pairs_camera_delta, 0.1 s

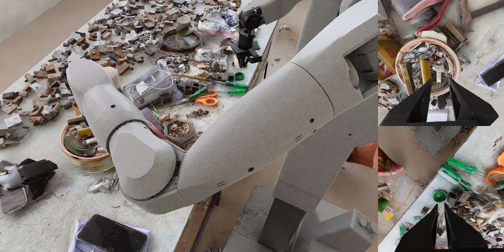R 222 -257 1340, 0 68 74, -94 25 -23, 13. L -281 -3 996, 3 66 75, 42 67 -61, 38. Camera 904, 0 -67 -74

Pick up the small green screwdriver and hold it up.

R: position x=-7 y=+7 z=-11 rotation rx=+0.4 ry=-7.1 rz=-7.1 grip=+5 | L: position x=+0 y=+0 z=+0 grip=+1
